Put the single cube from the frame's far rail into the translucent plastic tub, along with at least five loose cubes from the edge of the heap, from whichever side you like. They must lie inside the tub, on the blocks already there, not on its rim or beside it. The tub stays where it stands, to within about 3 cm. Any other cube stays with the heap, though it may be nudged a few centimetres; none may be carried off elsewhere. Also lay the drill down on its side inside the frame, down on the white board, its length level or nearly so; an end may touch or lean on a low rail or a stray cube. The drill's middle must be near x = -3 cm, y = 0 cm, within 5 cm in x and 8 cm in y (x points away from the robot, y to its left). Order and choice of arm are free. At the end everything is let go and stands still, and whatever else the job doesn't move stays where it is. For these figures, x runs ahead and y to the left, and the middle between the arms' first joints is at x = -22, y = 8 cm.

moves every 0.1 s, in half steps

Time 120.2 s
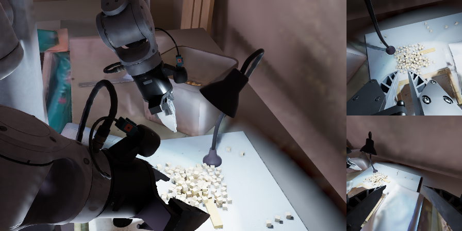C531 R505595356567557548558501418082e385566336 L498632446536593496489499401017e471542523

L395524379491548505500e540520435
L432512427493530503500e522512459
L468504471496512501500e508504485
L493500493
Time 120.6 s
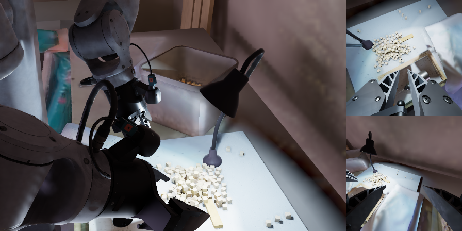C531 R505595356567557548558501418082e385566336 L487634433533593486472495404017e476544514

hold
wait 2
L507506495e503506494
L523518483502498500500e511520481
L541536468504496503500e520538463
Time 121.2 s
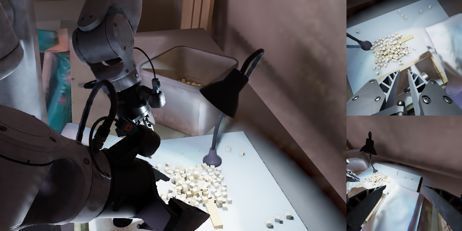C531 R505595356567557548558501418082e385566336 L490637431533593487473496404017e478547512

L556550452504494503500e522554445
L561560442504492503500e522566435
L556566436505492505500e517574428
L546566436503490507500e511572427
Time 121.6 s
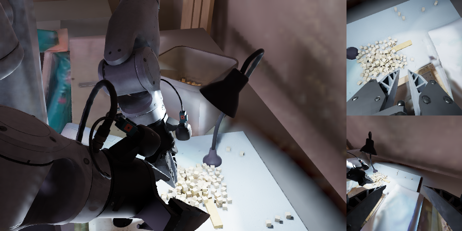C531 R505595356567557548558501418082e385566336 L502649421532595492478499402017e481559500

L535558443503490507500e504564434
L523546455503494505500e498550445
L511528469e497532465
L502512486e498514486
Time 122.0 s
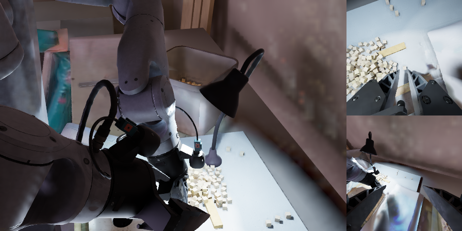C531 R505595356567557548558501418082e385566336 L506657414530595495481500402017e481567491

L501502494
L501498496
hold
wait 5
L502506500500496502500
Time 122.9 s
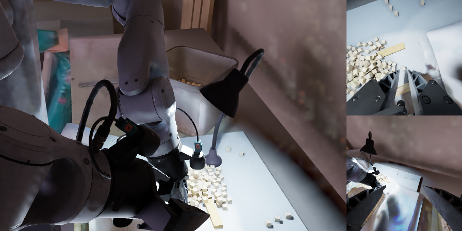C531 R505595356567557548558501418082e385566336 L506657413529595495482500402017e481568490

L502514498500492502500
L504518499500492500500
L502518498500492500500
L504520501
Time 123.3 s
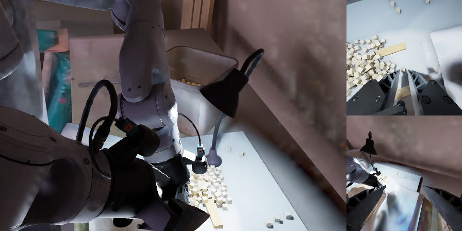C531 R505595356567557548558501418082e385566336 L507660412529596496487500401017e481570489

L504524501
L504522501
L504520503
L502510502500502500482
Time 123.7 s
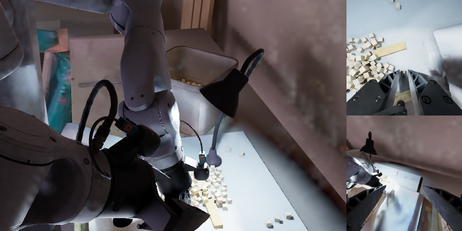C531 R505595356567557548558501418082e385566336 L508663412529596496487500401013e480572487

L500506502500500500482
L500502502500500500493
L500502502502500500493
L502502502502500500493
L498476502
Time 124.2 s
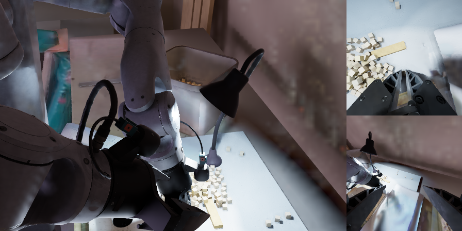C531 R505595356567557548558501418082e385566336 L507663412529596497487500401008e480571488

L494450501
L470432524498504500493
L446430553498508500493
L440432574500508502493e498434581
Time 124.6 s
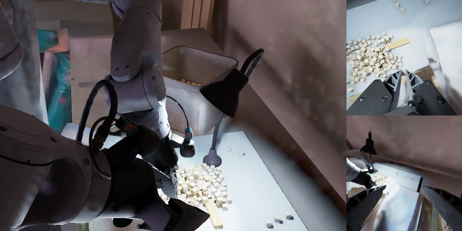C531 R505595356567557548558501418082e385566336 L499651419528596495484500401008e481564497

L448432579500508502493e492424582
L466432592502510498493
L473432597502510500493
L487432599502508500493
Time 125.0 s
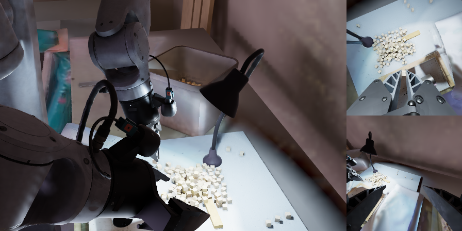C531 R505595356567557548558501418082e385566336 L491638436526596494476500403008e476551515

L500430597500506500493
L510430598500506500493e429436599
L520430598500506500493e417442593
L517458563
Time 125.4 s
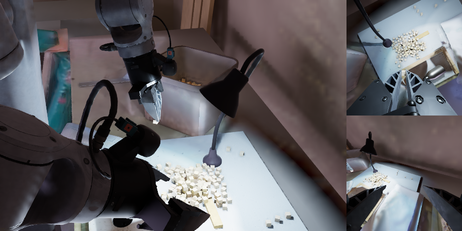C531 R505595356567557548558501418082e385566336 L492626454524597493471500404008e464541532

L509484524
hold
hold
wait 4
L528496527500484498493e488500510
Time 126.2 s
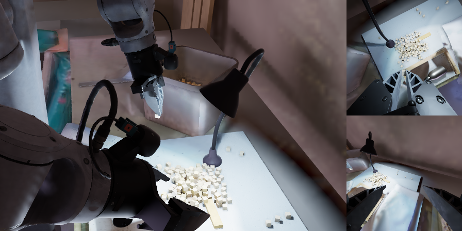C531 R505595356567557548558501418082e385566336 L493625457525597493473500404008e460540536

L591488607501444490493e458500538
L646478716505396482493e419502567
L637474812505366481493e389506578
L570484711504416488493e426504548
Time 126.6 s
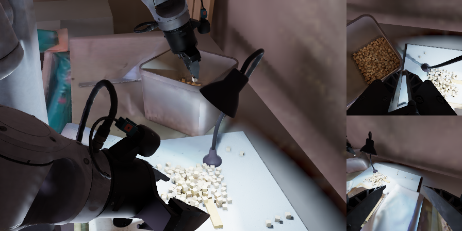C531 R505595356567557548558501418082e385566336 L516620498532593516538502408008e446541546

L524488716501416492493e423508539
L496488740501404492493e415512538
L482492718501416494493e423514531
L483500588498466498493e466508513
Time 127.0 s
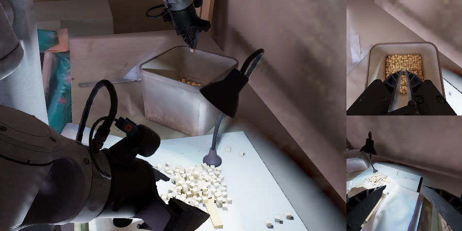C531 R505595356567557548558501418082e385566336 L516619536524592531580500440008e433543552

L495500519500494500493
hold
hold
hold
L506522503500498500493e509504497
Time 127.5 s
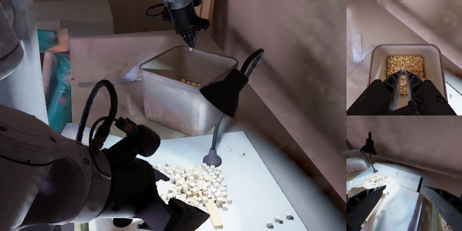C531 R505595356567557548558501418082e385566336 L516619538524592531581499441008e433544552

L515574508498498502493e525518494
L516634515e542534488
L505670521e549548485
L493664519503500505493e545550484
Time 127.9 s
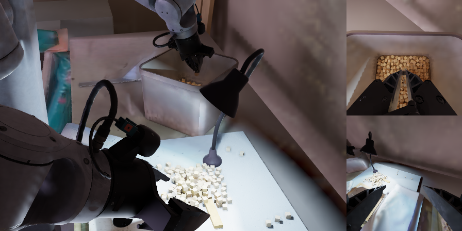C531 R505595356567557548558501418082e385566336 L520643541524592531581498442008e439549551

L488616512e530538488
L489552504e513518494
L498512502
hold
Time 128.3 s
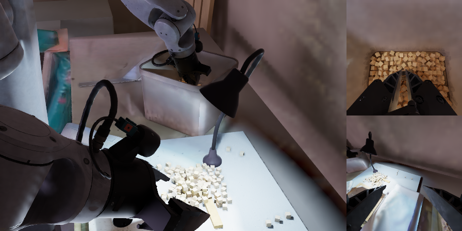C531 R505595356567557548558501418082e385566336 L518654542523592532581500442008e442553549

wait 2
L502500498500502500514
L500500498500502500507
L500498500
L500494500
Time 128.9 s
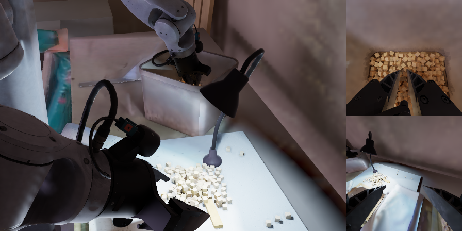C531 R505595356567557548558501418082e385566336 L519654542523592531581500441014e442552549

L497450495
L491408491
L498382486
L498378486
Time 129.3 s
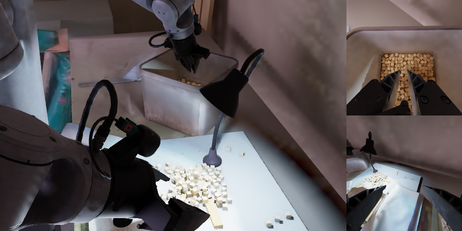C531 R505595356567557548558501418082e385566336 L516637540521592532581502441014e437547551

L498378486
L498376488
L486396455
L476416428
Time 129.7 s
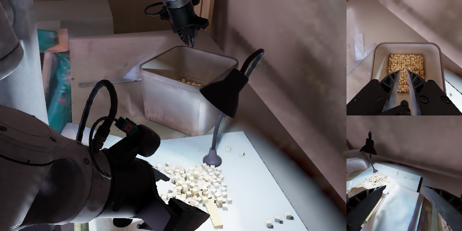C531 R505595356567557548558501418082e385566336 L513616534522592532581501442014e432542552

L484456445
L499482480
hold
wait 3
L511504477503510496500e511496496
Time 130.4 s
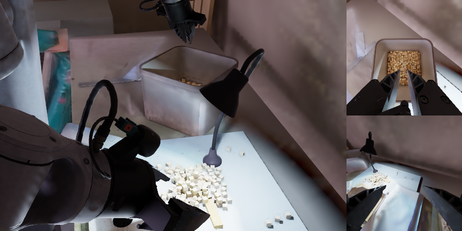C531 R505595356567557548558501418082e385566336 L513612529524592531580500440014e434540551

L534516420507538491500e541488484
L543536349510570489500e571478468
L525550304507588491500e586472454
L496554309505582495500e580476451
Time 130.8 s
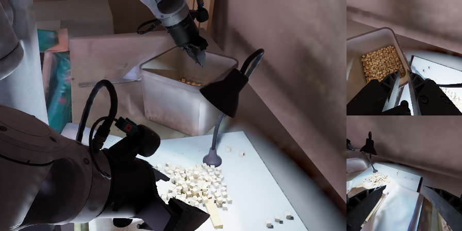C531 R505595356567557548558501418082e385566336 L520619499544588519544497410014e445537546

L479540369504556499500e554484464
L482520443502526502500e525494483
L494508489500506502500
hold
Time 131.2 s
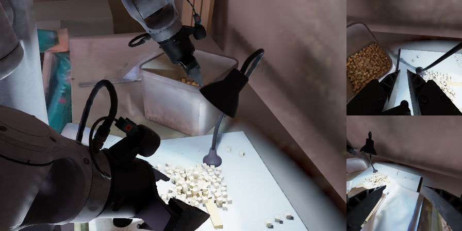C531 R505595356567557548558501418082e385566336 L518622487547588512527498404014e451535542

hold
hold
L493520491502500502500e513508494
L471564463501498508500e544528474
L439612422499500518500e576556451
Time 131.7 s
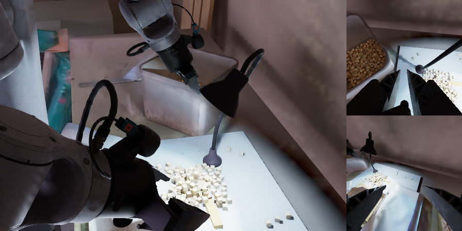C531 R505595356567557548558501418082e385566336 L514630483544589513529499404014e456539539

L405642391496502524500e591584431
L383642373494502525500e587600420
L380618381492504523500e566598423
L411574416493504517500e539568445
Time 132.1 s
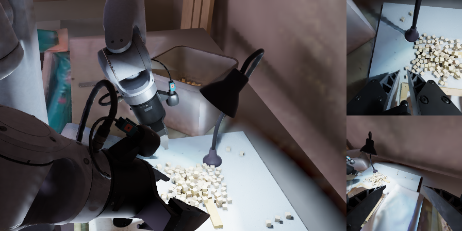C531 R505595356567557548558501418082e385566336 L494654461530595509529500404014e470555526

L457530461497502508500e514532474
L492506489
L501500496
hold
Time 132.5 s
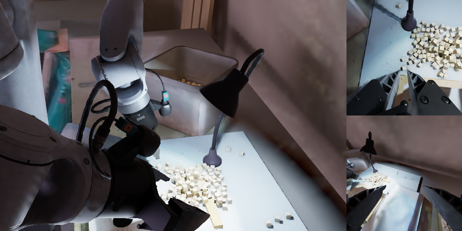C531 R505595356567557548558501418082e385566336 L491657459528595508529500404014e472558523

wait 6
L502506500500498500500
L504512499500494500500
L504516499500492500500
L504516499500492500500
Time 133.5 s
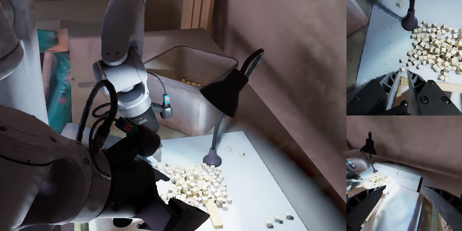C531 R505595356567557548558501418082e385566336 L492659458529595510533500405014e472560522

L504520501
L506522503
L503522505
L501518504
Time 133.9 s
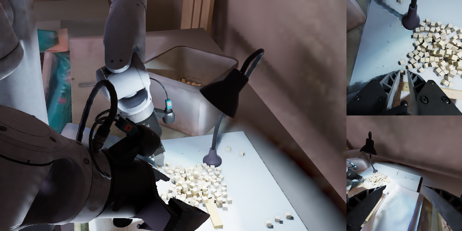C531 R505595356567557548558501418082e385566336 L493663458529595510534499406014e472562521

L500512502502502502486
L498506502502502502486
L498502502500500500492
L498502502500500500492
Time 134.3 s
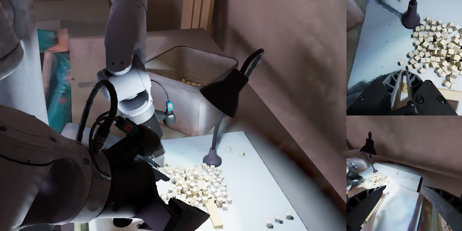C531 R505595356567557548558501418082e385566336 L493663458528595510534500406009e472563521

L498502502500500502492
L493476503
L492450501
L504414511
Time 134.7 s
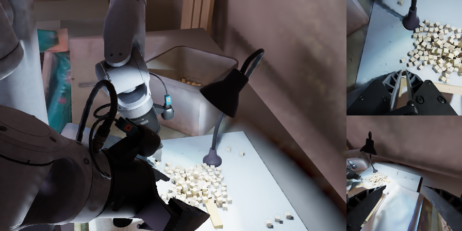C531 R505595356567557548558501418082e385566336 L492657459526596510533501406009e471559523

L513394522
L526386540e464416549
L535390550e451420555
L546398568
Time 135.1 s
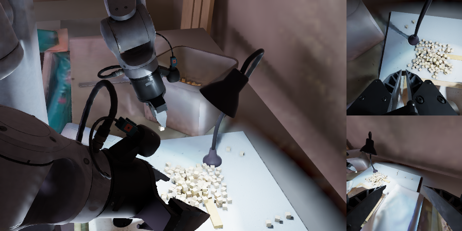C531 R505595356567557548558501418082e385566336 L495639465526596510533501405008e466546531

L549406578
L537440560
L525468534
L511486520498498502492
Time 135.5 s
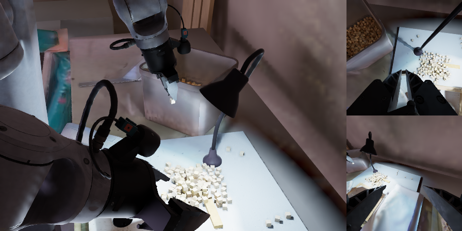C531 R505595356567557548558501418082e385566336 L501627477527596510533500406008e456540540

L511488518
L512490516
L510490514
L510490512
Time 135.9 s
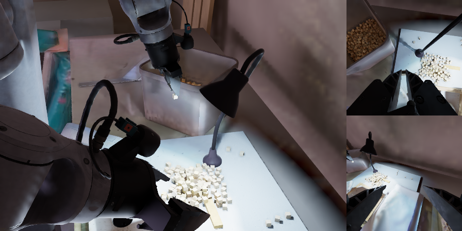C531 R505595356567557548558501418082e385566336 L503625480526596509533500406008e453539541

L508490511
L506492511
L507492509
L507494509
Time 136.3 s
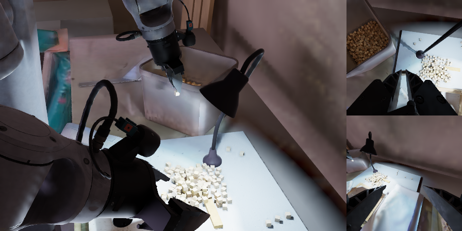C531 R505595356567557548558501418082e385566336 L504624481526596509533500406008e452539542

L507494509
L507494507
L505494507
L505494507
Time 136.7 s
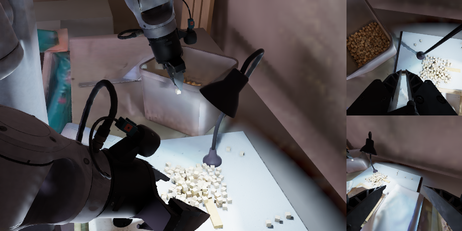C531 R505595356567557548558501418082e385566336 L505623483526596509533500406008e451539543

L505494507
L505494507
L505494507
L505494507
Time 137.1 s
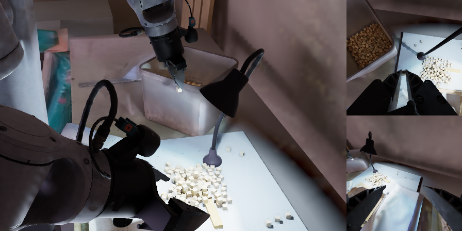C531 R505595356567557548558501418082e385566336 L505623484526596509533500406008e451539543

L505494507
L505494507
L505494507
L505494505
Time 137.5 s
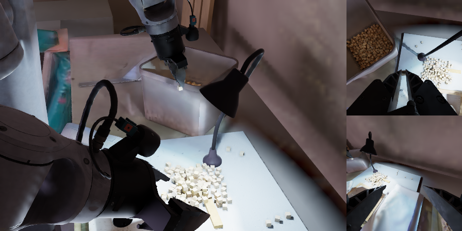C531 R505595356567557548558501418082e385566336 L506622485526596509533500406008e450539544

L504496503
L502496500
hold
hold
hold
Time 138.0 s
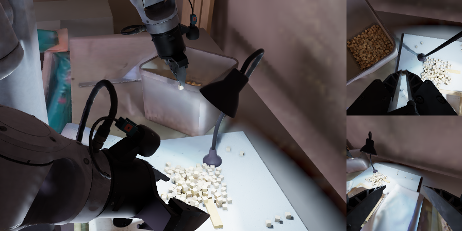C531 R505595356567557548558501418082e385566336 L506622485526596509534500406008e448539544

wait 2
L520496558502478500492e480502513
L549486687502432498492e432508538
L541482793500394500492e391516554
L514488704500428500492e424514535
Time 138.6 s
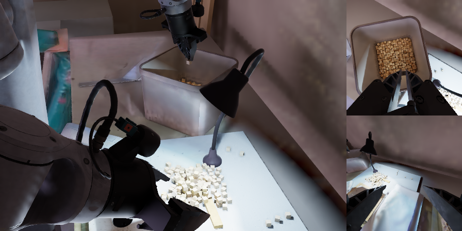C531 R505595356567557548558501418082e385566336 L513619521520596520572500430008e437540550

L491496630498454500492e451510519
L491500559498480502492e476504509
L495502536500488502492
hold
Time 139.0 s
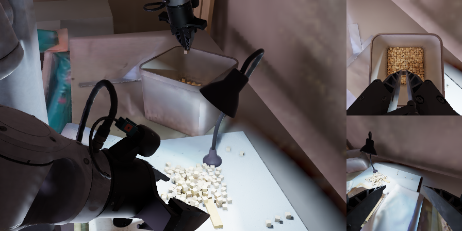C531 R505595356567557548558501418082e385566336 L512619532516596522581500441008e432541552

hold
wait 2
L502522500e506504499
L508574501e523516495
L510634503500498502492e540534490
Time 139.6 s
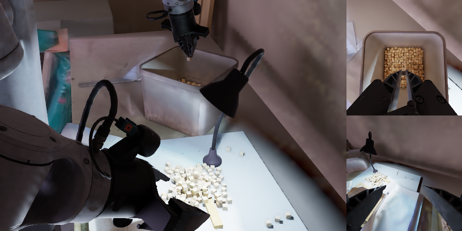C531 R505595356567557548558501418082e385566336 L514627532518596522581498442008e435543552

L497668504e548546487
L488662502501500504492e543548486
L484614502e528536490
L488552500e513516496
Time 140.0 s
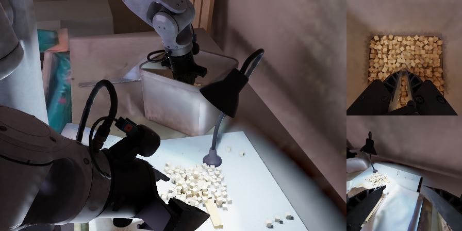C531 R505595356567557548558501418082e385566336 L513653533516596522581500442008e442551549

L496512501
hold
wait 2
L500498500500502500514
L500498500500502500506
